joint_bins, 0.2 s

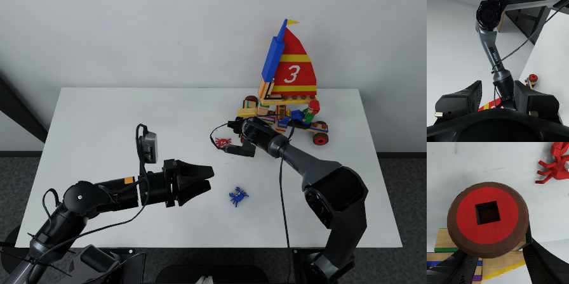R joints 32 113 -76 -33 33 -115, 436 -111 75, 53 -3 -85, 16 99 6, 47. L joints -28 51 -48 -79 48 -20, 156 26 371, 24 -95 -18, -25 12 -96, 44. Camera -4 14 884, 42 -1 -91, 1 -100 1

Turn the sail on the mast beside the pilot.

128 128 127 127 129 127 84 128 128 128 128 128 128 113
